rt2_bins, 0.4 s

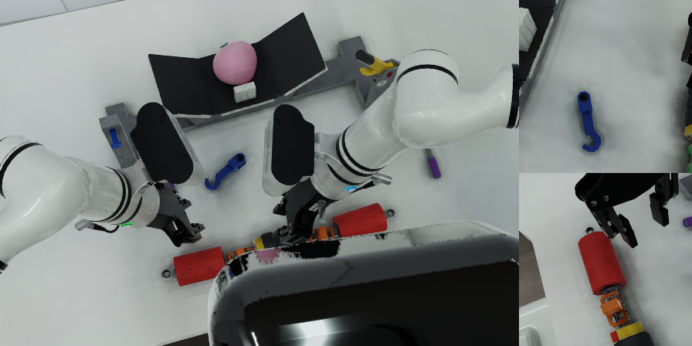R 266 -24 82, -1 40 -91, 95 -28 -13, 30. L 301 99 85, 10 -36 -93, -96 -26 0, 32. Camera 16 71 922, 36 -9 -93, -24 -97 0

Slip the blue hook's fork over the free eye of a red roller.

0 143 91 129 109 140 73 113 156 124 127 125 128 167 111
